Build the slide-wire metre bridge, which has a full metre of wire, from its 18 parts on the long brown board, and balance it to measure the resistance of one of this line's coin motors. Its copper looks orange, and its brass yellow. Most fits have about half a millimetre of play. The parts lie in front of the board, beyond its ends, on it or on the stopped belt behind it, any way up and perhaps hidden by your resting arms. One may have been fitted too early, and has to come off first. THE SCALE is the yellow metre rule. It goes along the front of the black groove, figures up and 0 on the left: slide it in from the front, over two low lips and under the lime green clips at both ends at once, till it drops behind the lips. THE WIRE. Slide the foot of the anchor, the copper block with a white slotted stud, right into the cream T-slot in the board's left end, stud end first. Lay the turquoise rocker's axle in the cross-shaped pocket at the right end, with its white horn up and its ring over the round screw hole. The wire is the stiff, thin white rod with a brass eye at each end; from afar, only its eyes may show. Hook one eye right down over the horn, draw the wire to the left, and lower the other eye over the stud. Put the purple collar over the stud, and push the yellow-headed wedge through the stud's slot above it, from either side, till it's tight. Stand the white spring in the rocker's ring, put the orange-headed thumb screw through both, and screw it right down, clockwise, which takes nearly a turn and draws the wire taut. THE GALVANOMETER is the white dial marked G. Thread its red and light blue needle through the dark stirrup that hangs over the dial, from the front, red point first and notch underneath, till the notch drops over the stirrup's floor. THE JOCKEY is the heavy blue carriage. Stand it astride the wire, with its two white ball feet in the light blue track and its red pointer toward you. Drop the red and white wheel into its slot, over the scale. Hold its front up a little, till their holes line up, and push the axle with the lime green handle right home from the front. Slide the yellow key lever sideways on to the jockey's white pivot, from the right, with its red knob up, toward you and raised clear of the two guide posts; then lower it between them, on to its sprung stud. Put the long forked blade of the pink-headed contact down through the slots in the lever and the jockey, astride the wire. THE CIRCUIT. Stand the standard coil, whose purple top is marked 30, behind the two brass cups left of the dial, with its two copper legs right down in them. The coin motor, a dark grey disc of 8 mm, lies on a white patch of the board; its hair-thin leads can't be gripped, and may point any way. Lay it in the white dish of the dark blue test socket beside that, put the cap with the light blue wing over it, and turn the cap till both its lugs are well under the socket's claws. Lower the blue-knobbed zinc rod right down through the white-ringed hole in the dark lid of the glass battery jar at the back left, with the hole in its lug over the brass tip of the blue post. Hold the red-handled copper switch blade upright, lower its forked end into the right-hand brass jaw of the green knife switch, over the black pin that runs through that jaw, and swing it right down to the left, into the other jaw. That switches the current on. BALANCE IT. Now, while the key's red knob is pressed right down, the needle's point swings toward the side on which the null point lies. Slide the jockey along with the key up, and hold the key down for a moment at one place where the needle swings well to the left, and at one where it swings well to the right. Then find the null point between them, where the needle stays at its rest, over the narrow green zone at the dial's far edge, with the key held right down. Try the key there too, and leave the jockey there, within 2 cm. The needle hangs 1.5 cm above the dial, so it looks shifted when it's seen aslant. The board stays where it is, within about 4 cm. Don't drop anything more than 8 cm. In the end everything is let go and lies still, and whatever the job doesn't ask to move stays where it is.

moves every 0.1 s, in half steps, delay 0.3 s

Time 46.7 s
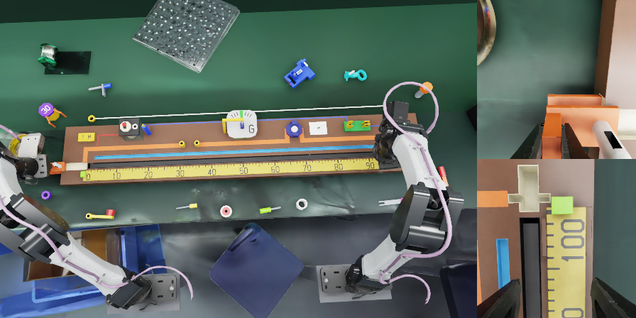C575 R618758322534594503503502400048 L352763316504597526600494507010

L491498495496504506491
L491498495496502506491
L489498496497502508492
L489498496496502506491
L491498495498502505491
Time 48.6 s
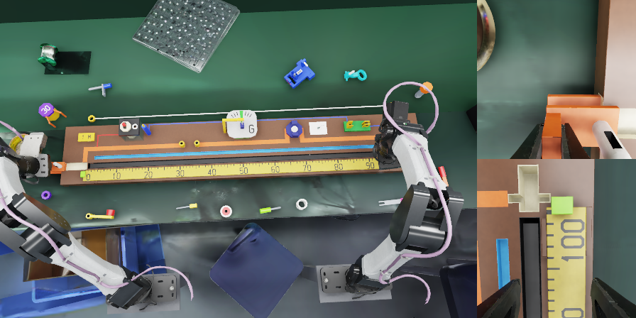C575 R618758322534594503503502400048 L352762316500597525600499503010

L534504498499496492491
L532504499499498492491
L530504500500498489491
L530504498500498489491
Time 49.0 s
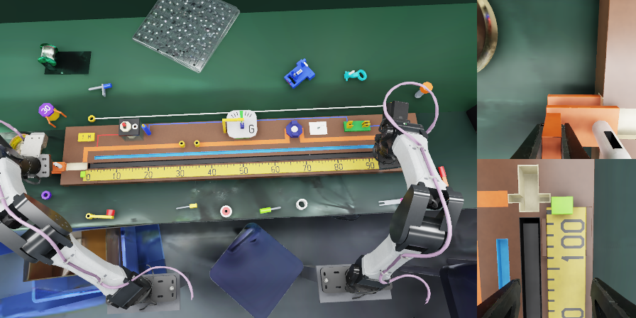C575 R618758322534594503503502400048 L352762316497597525600502503010

L528504499500498489491
L528504499500498489491
L526504500501500491492
L522504499501500491491
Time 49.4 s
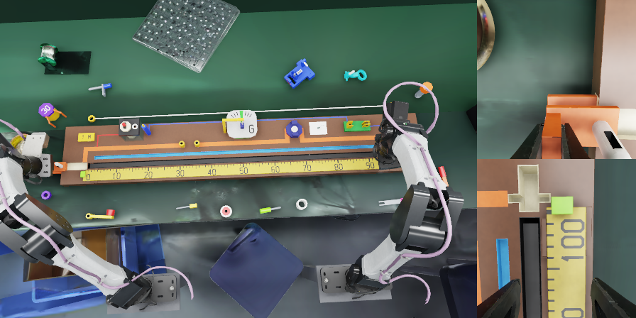C575 R618758322534594503503502400048 L353762316497597525600502504010

L513502499499500494491
L506502499
L504502500
hold
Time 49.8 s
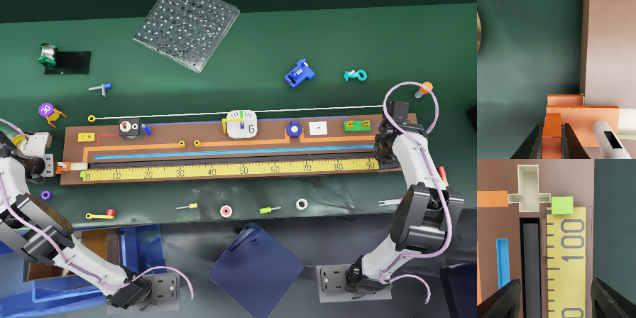C575 R618758322534594503503502400048 L356762316499597525600500504010

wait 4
L502500499499500498518
L500500500500500500518
L498498501500500500515
L483496507503500507500
L482484503504500509500
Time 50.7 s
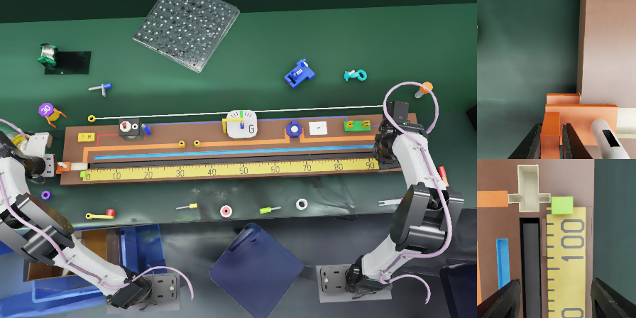C575 R618758322534594503503502400048 L357762315502597524600497505019

L480476498505498511500
L475452498506498513500
L471434497506498513500
L470448502506500513500
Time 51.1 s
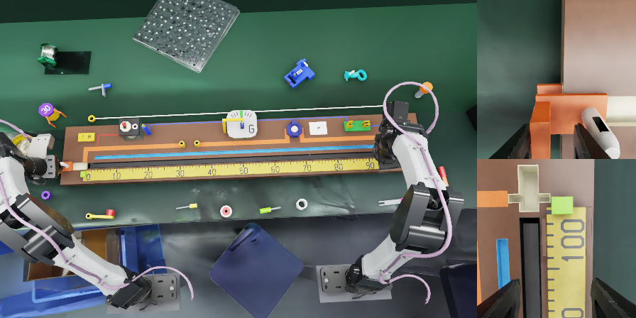C575 R618758322534594503503502400048 L359761314506597522600493504026

L471470504504500514500
L471494499501500513500
L471504499501498513500
L467504503502498514500
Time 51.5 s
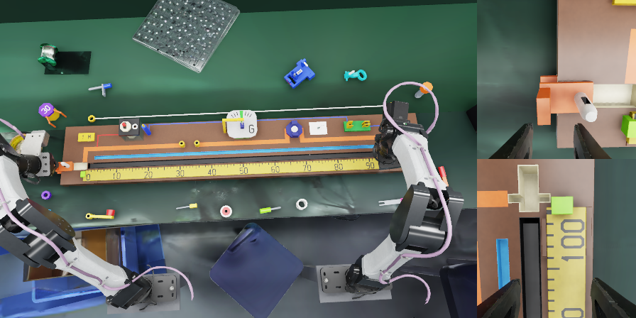C575 R618758322534594503503502400048 L360753314505597524600493504026

L466504506504498514500
L467504505504500514500
L471504504503500512500
L479506502500500511500
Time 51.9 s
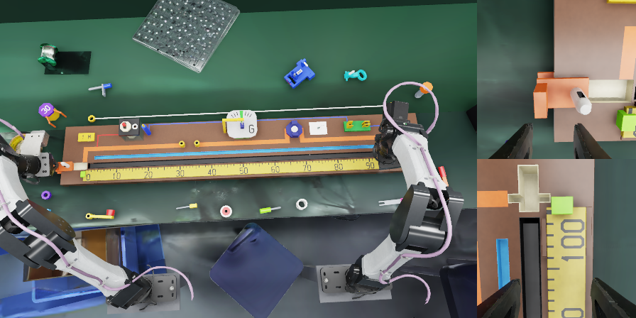C575 R618758322534594503503502400048 L360752314506597524600493504026

L490506502
L498506501
L504508498
L507508497
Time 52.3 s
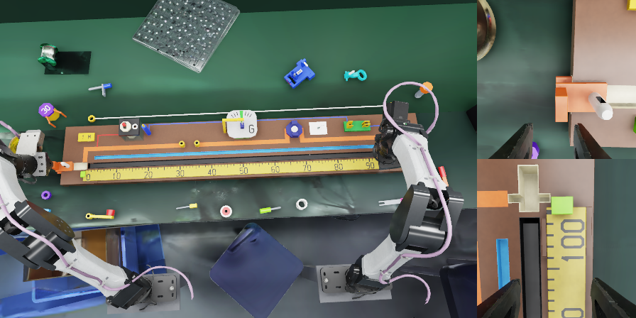C575 R618758322534594503503502400048 L356752314500597526600498505026

L507506497
L506504498
hold
hold
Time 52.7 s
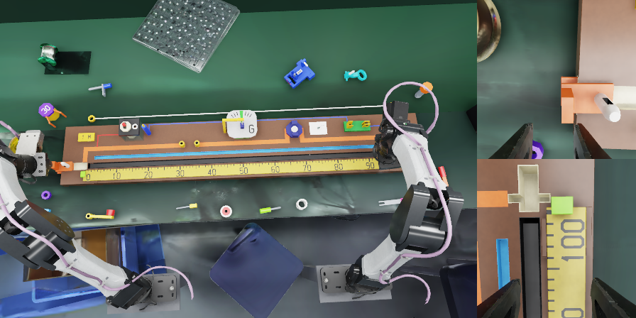C575 R618758322534594503503502400048 L356752314499597525600500505026

L498496501500502489474
L494492501500502480474
L483496507501502471490
L476514506501502462500
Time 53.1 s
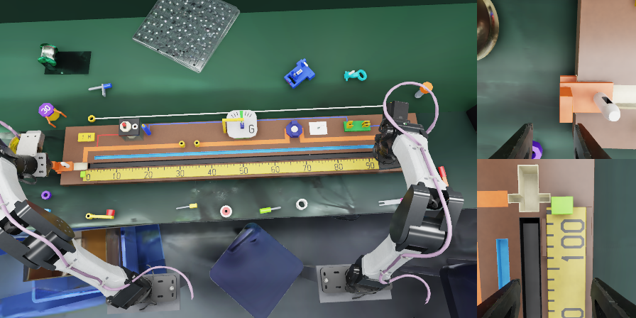C575 R618758322534594503503502400048 L356753314499597525600499505018

L481532497500502459500
L493538494497502458500
L508544494497502462500
L515546500499502468500
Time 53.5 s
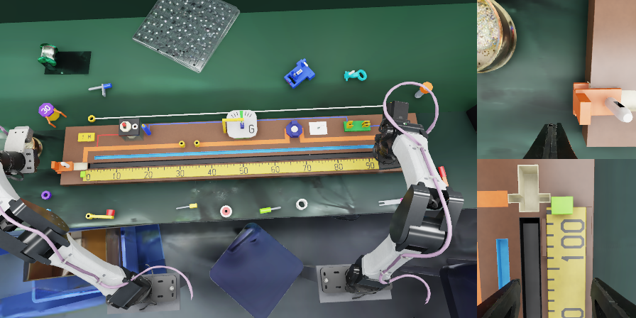C575 R618758322534594503503502400048 L351749316504596527600494505000

L522546501499502472500
L522544501499502478500
L519538503502500484500
L519532503502500488500
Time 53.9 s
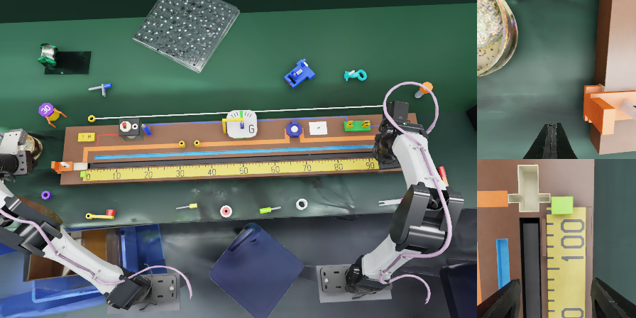C575 R618758322534594503503502400048 L347755316518595526598480505000

L519534503502500490500
L516526506503500492500
L513520510504500494500
L511512510507500495500
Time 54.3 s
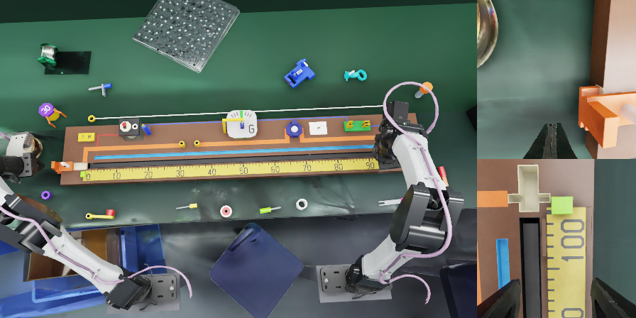C575 R618758322534594503503502400048 L349760315523594524597475505000

L510508509507498495500
L510502509505498496500
L507492510505500496500
L505486511507500497500
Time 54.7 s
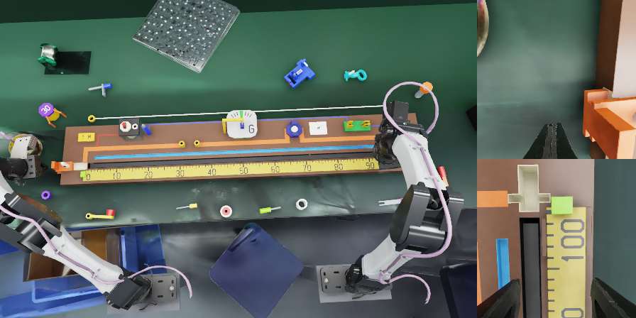C575 R618758322534594503503502400048 L350765315524594524597474505000

L505486511507498495500
L507486510505498496500
L505488511
L503488507
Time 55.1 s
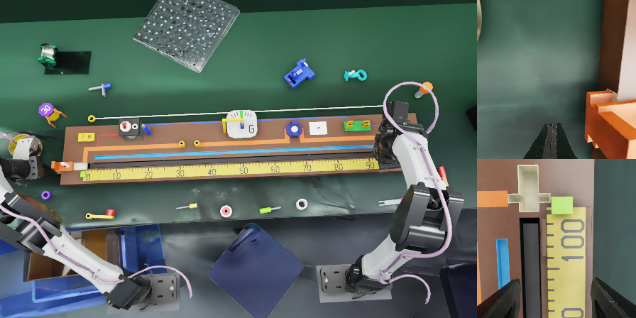C575 R618758322534594503503502400048 L350766315525594524596474505000

L502492506
L505498502
L504500500
hold
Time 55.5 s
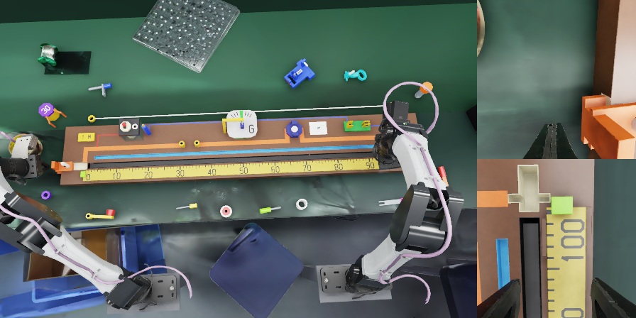C575 R618758322534594503503502400048 L350764316525593526596473504000

hold
hold
L499504498
L499504498
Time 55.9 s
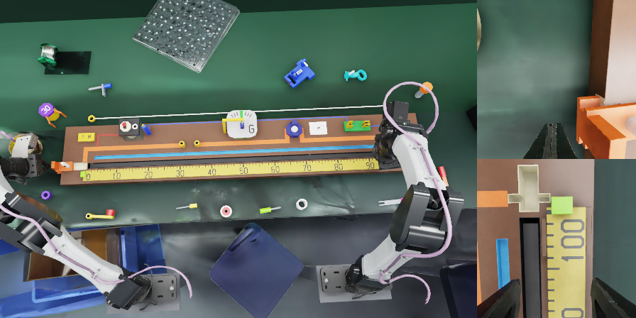C575 R618758322534594503503502400048 L351764316526593526596472505000

hold
L499504498
L499504498
L504504498
L508504499
L515504500
L524502500
L529494503
L528484503504500505500
L525480507505500507500
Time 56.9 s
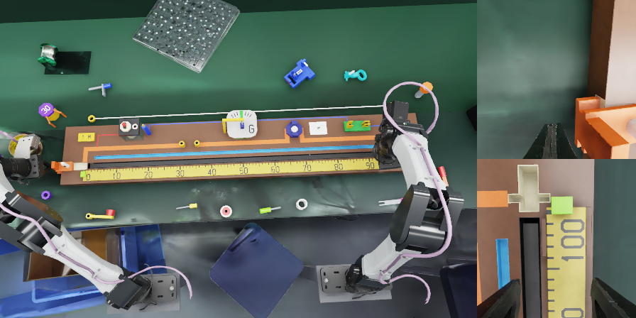C575 R618758322534594503503502400048 L352766316527593525595471505000

L523482508505500507500
L525486507504500505500
L528490505
L528490503
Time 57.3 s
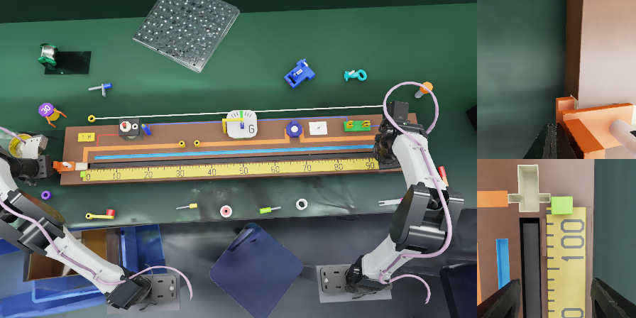C575 R618758322534594503503502400048 L358766316527593525595471505000

L528490503
L519490503
L517490504
L516490502
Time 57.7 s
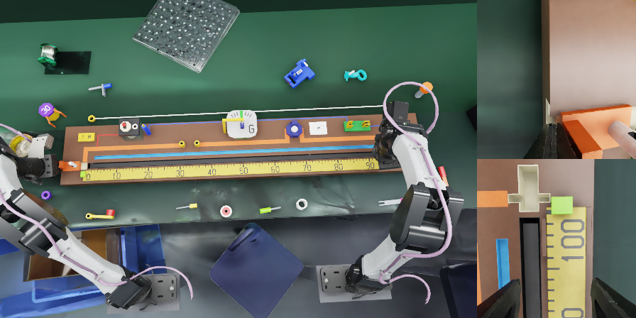C575 R618758322534594503503502400048 L362766316527593525596471504000

L518492501
L518490501
L518490501
L515490500
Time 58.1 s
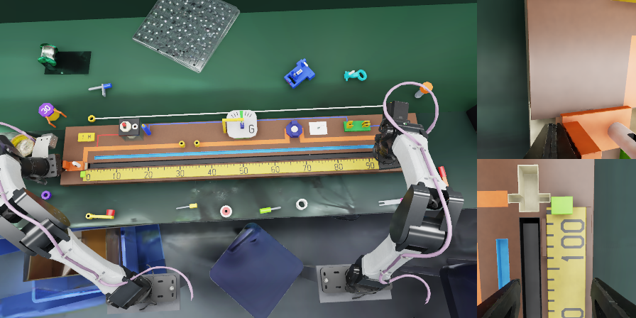C575 R618758322534594503503502400048 L365766316527593525596471504000

L515490500
L509492501
L508492499
L508492499
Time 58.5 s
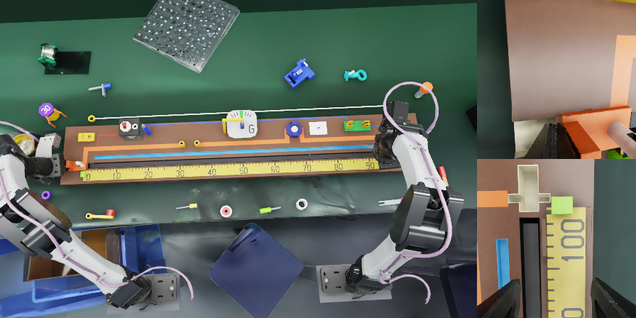C575 R618758322534594503503502400048 L367766317527593526596471504000

L508492499
L507492497
L507492497
L507492497
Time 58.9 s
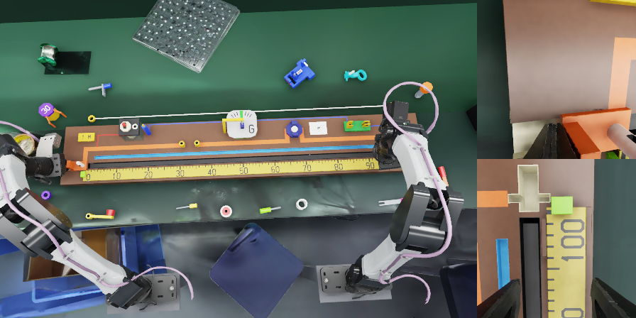C575 R618758322534594503503502400048 L367765317526593526596472505000

L506494498
L506498498
L507502497
L506502498
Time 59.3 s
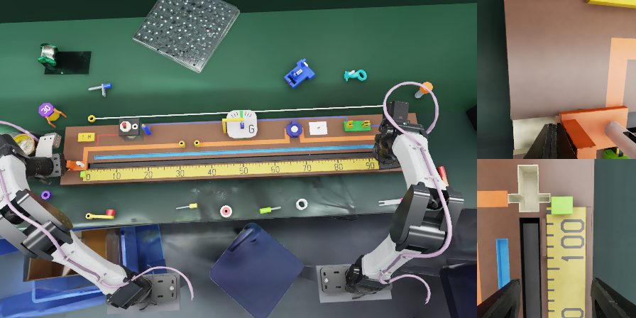C575 R618758322534594503503502400048 L367764317525593527596473504000

L506502498
L506502498
L506502498
L506502498
L506502498
L506502498
L506502498
L494502496
L481502495
L481482491
L480464489
L477450492
L476434500
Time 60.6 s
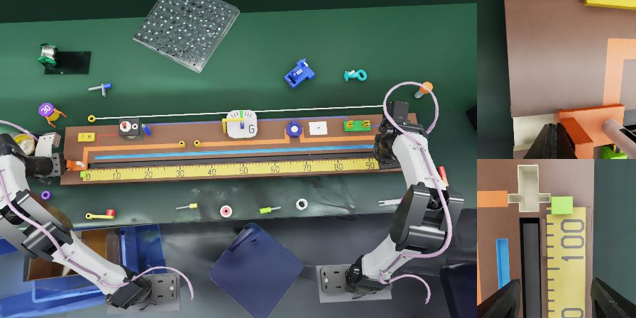C575 R618758322534594503503502400048 L367764317525593527596473504000

L475446502
L477470501504500505500
L478494499
L475500502505500507500
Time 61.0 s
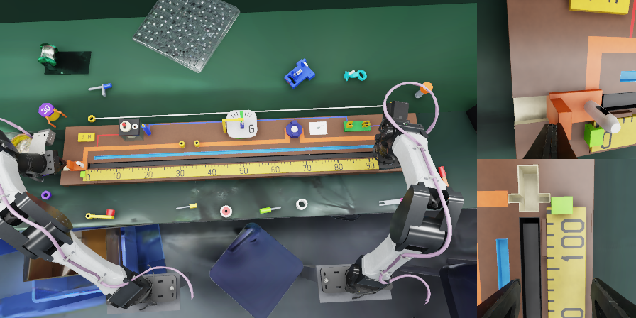C575 R618758322534594503503502400048 L367755316527593525596471505000

L469500505508498508500
L468500507508498508500
L471500508508500508500
L475500507508500508500
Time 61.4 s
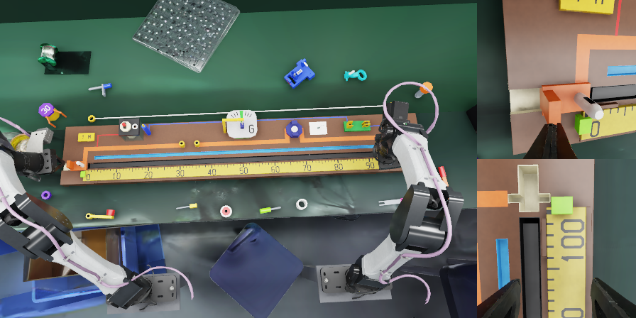C575 R618758322534594503503502400048 L368753316529593523595469505000

L480500509505500507500
L488500507
L495500504
hold
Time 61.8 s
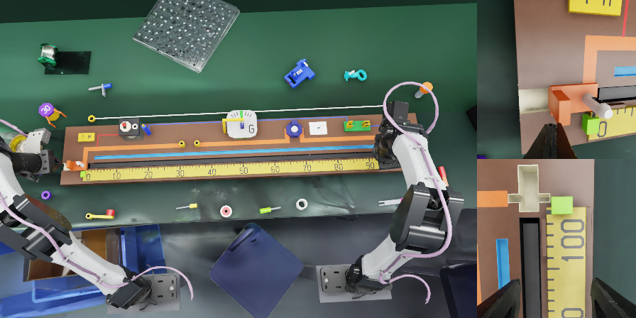C575 R618758322534594503503502400048 L366753316527593525596471505000

L502504499
L502504499
L502504499
L502504499
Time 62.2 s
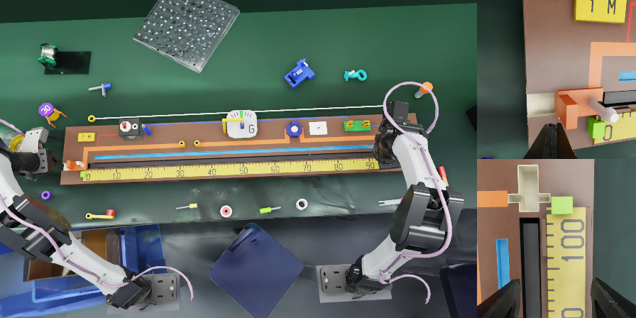C575 R618758322534594503503502400048 L365752317525593527596473504000

L501504497
L501506497
L501506497
L501506497
R494464502503494503481 L501504497
R492428506505488507481 L501504497
R486404532511476510490 L501504497
R480384559520466515500 L499504498
R479400577522458516500 L499504498
R477426578521454517500 L500504500
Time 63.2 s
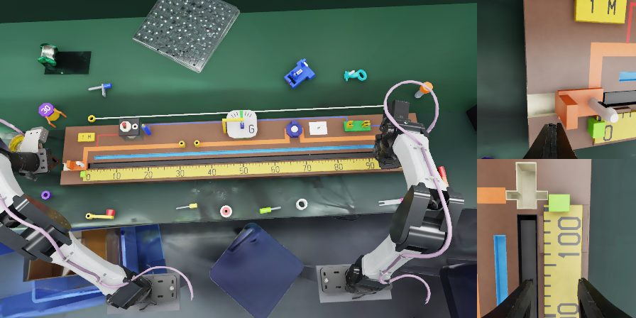C575 R617757321533594502505500400030 L364752317525593527596473504000

R481456552513464514500
R481474556513462514500
R479486568514458513500
R480488585520452511500
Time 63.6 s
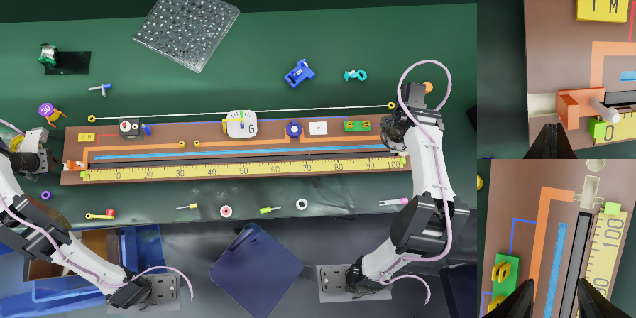C575 R615740334525595519523513404030 L364753317525593526596473504000

R478484596526448510500
R478482601530446509500
R480480605534446507500
R479482607535446505500
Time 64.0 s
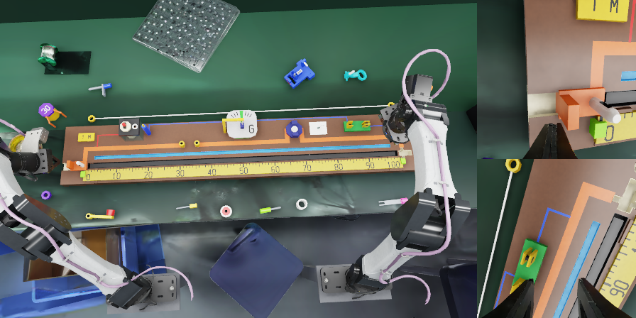C575 R612739342515595527539519410030 L364753317525593526596473504000

R479482607536446502500
R479484607539448500500
R478484605541448500500
R478484605542448497500
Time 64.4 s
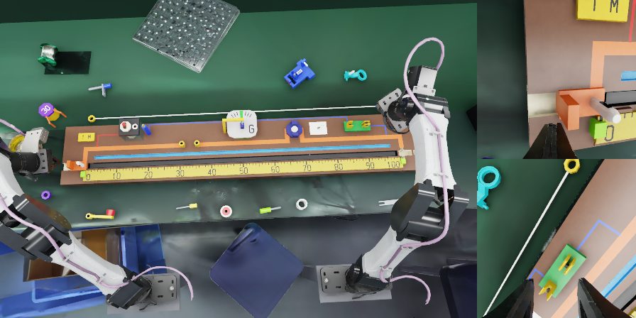C575 R610738352505592538556529422030 L364753317525593526596473504000

R480484609544448496500
R480488609545448494500
R480492609547450493500
R481502606548450490500
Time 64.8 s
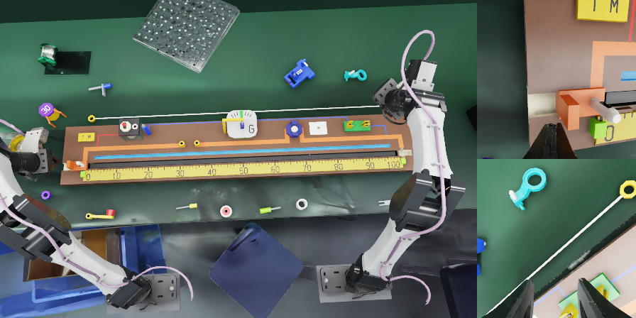C575 R607740366493586550573539444030 L364753317525593526596473504000

R481510606550450489500
R480524596546456491500
R484528583542464491500
R484524570536470493500
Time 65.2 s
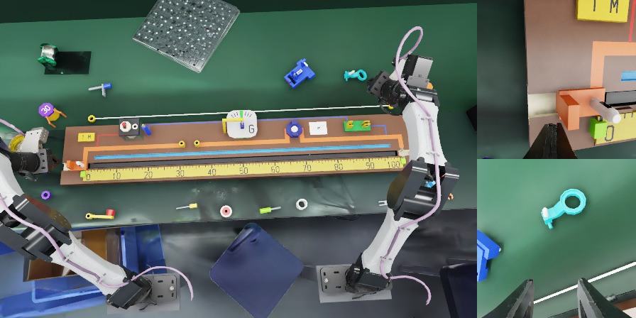C575 R605744379483578560584543467030 L364753317525593526596473504000

R487514560533476495500
R488498549529480496500
R489492544525484498500
R490490542523488499500
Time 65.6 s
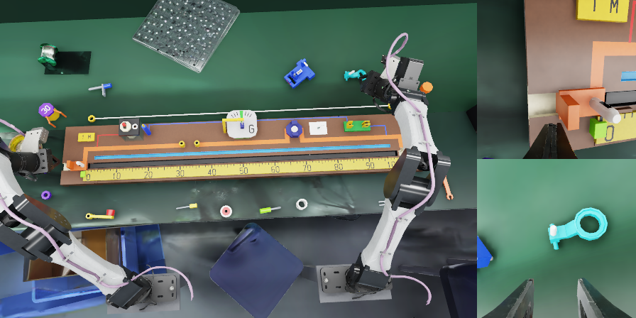C575 R603754387476572565589543485030 L364753317525593526596473504000

R491492539522490499500
R489498535517490499500
R489498531517492499500
R489498531517492499500
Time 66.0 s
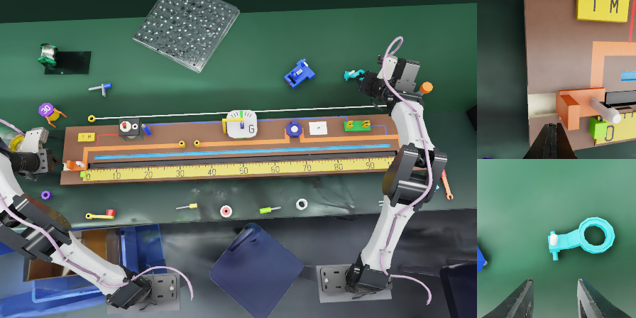C575 R602757390474570567590543491030 L364753317525593526596473504000

R489496531517492499500
R490500528515492500500
R491500524513492501500
R491492524513492501500
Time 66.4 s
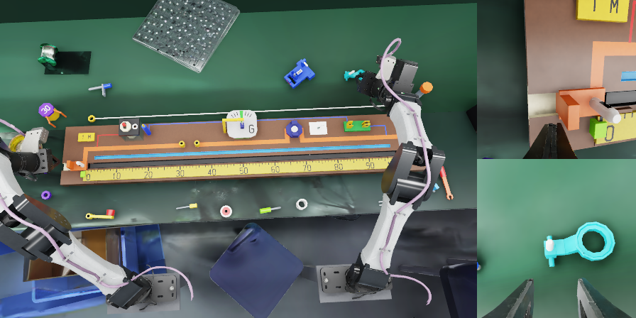C575 R603759392474568569590542492030 L364753317525593526596473504000

R490482522513492501500
R491480524513492501500
R491480524513492501500
R490482522513494501500
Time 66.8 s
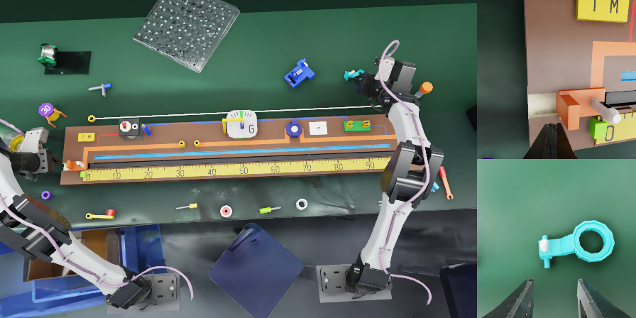C575 R603762392474568568591542493030 L364753317525593526596473504000

R492488517512494502500
R493492509507496501500
R495498504
R496500502
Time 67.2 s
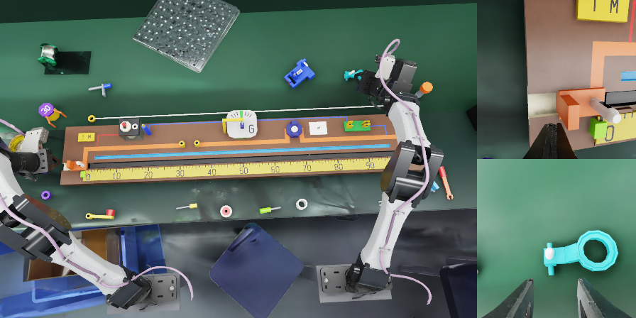C575 R602760394473566570591542496030 L364753317525593526596473504000

hold
hold
hold
R490514513500496500500
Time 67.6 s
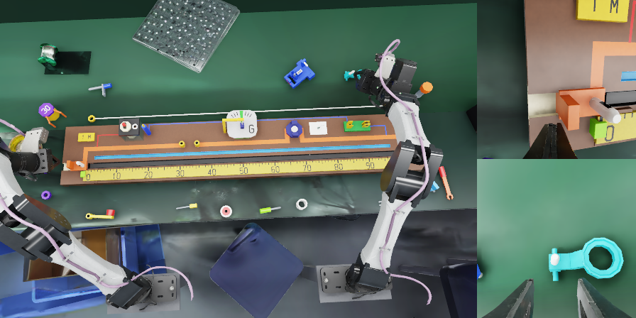C575 R602759395471564571590543498030 L364753317525593526596473504000

R483528527500490500500
R476540536498492501500
R473550533496494500500
R478538514492498501500
R487520501494498501500
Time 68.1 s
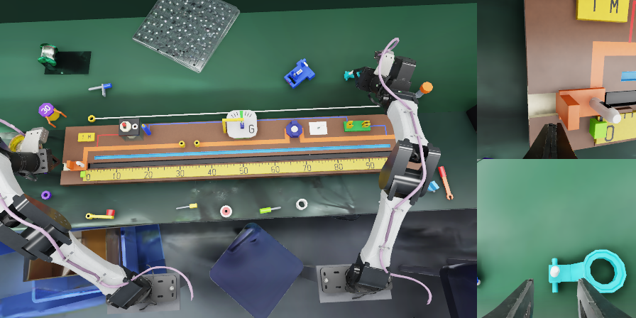C575 R601760399470562573591542501030 L364753317525593526596473504000

R498504494
R505496496
R505496496
R504498494
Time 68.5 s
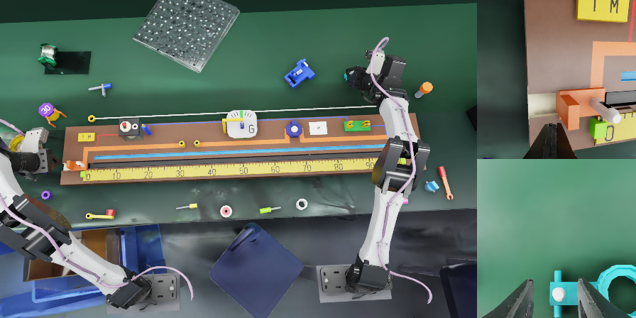C575 R598766403468563571590543503030 L364753317525593526596473504000

R504498494
R503496497
R504496498
R502494499
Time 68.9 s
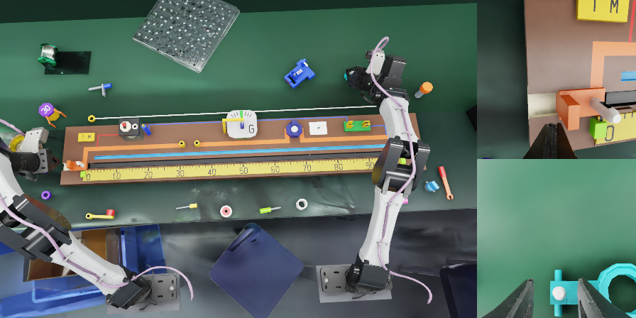C575 R598766402468563570590543503030 L364753317525593526596473504000

R502494499
R500494500
R500494500
R502494499500502500471
R502494499500502500471
R503494501500502500489
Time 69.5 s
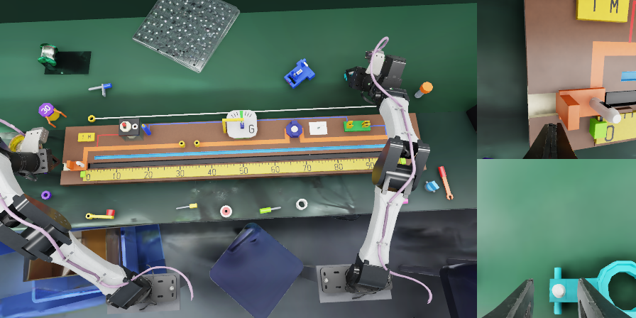C575 R598767402468564570590543502030 L364753317525593526596473504000

R503494501500502500494
R503494501500502500494
R503494501500502500494
R501464502
